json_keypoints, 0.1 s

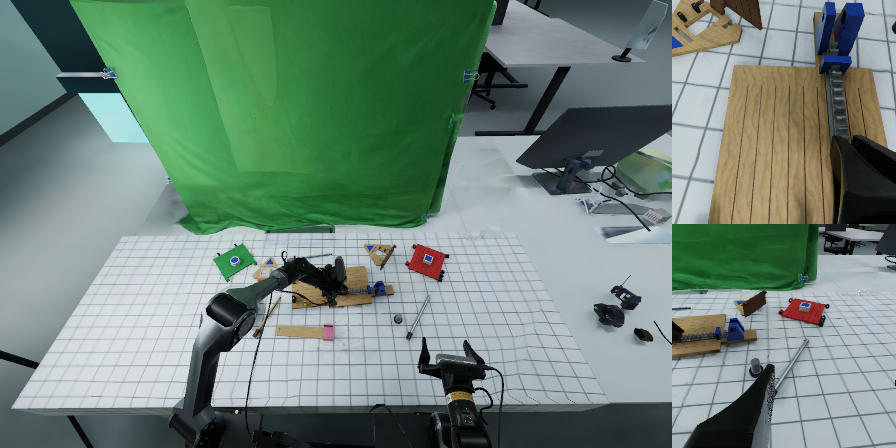R 177 -312 149, 95 -9 -31, -8 -100 4, 99. L 385 -51 38, 9 -65 -76, -99 -14 0, 8. Camera -58 -43 899, 65 2 -76, 2 -100 -1
{"right": {"points": [63.6, -302.2, 186.1, 181.7, -253.2, 146.4, 172.5, -371.6, 150.8]}, "left": {"points": [374.5, 26.7, 129.2, 370.9, -53.0, 38.5, 399.0, -49.1, 38.3]}}

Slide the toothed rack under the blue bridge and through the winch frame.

{"left": {"points": [376.0, 6.4, 129.5, 377.6, -73.5, 39.4, 397.4, -70.6, 39.3]}}
